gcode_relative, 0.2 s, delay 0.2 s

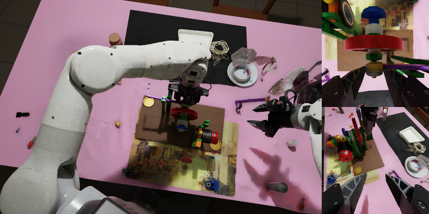R 519 -176 206, -3 54 -84, 100 6 1, 46. L 463 70 139, -17 -7 -98, -36 93 0, 39. Camera 152 -5 960, 28 17 -95, 53 -85 0

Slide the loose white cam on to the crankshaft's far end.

T1 G91 G1 X0.0 Y0.0 Z0.0 A0.0 B0.0 C0.0 S45.3
T2 G91 G1 X0.2 Y-0.5 Z0.0 A0.0 B0.0 C0.0 S54.4
